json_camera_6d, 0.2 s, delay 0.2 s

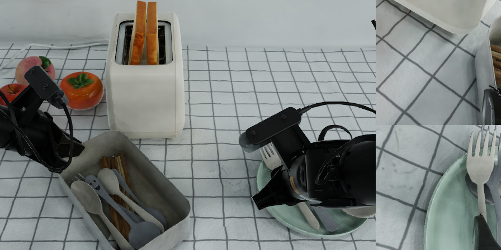R 158 83 603, 6 17 98, 89 -46 2, 17. L -183 36 634, 51 27 82, 62 54 -57, 2. Camera 520, 2 -73 -68
{"right": {"position": [0.158, 0.083, 0.603], "rotation": [-0.459, -0.870, 0.178, 0.886, -0.463, 0.025], "gripper": 0.017}, "left": {"position": [-0.183, 0.036, 0.634], "rotation": [0.590, -0.800, -0.110, 0.623, 0.537, -0.568], "gripper": 0.002}}

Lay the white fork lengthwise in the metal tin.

{"right": {"position": [0.158, 0.092, 0.619], "rotation": [-0.463, -0.866, 0.189, 0.884, -0.466, 0.027], "gripper": 0.017}, "left": {"position": [-0.183, 0.036, 0.634], "rotation": [0.591, -0.799, -0.111, 0.622, 0.539, -0.568], "gripper": 0.000}}
